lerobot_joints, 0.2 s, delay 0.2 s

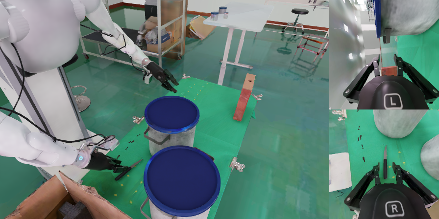R joints 86 -50 -117 66 -31 -25 -15, 362 -82 64, 13 59 -80, 99 -16 5, 45. L joints -4 51 -7 -32 15 78 139, 366 392 233, 94 -29 -18, -17 6 -98, 50. Camera 817 -427 841, -42 65 -64, 84 54 0
{"right_j1.pos": 85.9, "right_j2.pos": -49.7, "right_j3.pos": -116.8, "right_j4.pos": 66.4, "right_j5.pos": -31.3, "right_j6.pos": -25.2, "right_j7.pos": -14.5, "right_grip.pos": 47, "left_j1.pos": -4.2, "left_j2.pos": 50.8, "left_j3.pos": -7.2, "left_j4.pos": -32.4, "left_j5.pos": 14.7, "left_j6.pos": 77.6, "left_j7.pos": 139.3, "left_grip.pos": 52}

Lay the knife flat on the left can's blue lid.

{"right_j1.pos": 86.9, "right_j2.pos": -52.0, "right_j3.pos": -117.0, "right_j4.pos": 62.8, "right_j5.pos": -32.7, "right_j6.pos": -29.3, "right_j7.pos": -10.6, "right_grip.pos": 46, "left_j1.pos": -4.2, "left_j2.pos": 50.8, "left_j3.pos": -7.3, "left_j4.pos": -32.4, "left_j5.pos": 14.7, "left_j6.pos": 77.5, "left_j7.pos": 139.3, "left_grip.pos": 52}
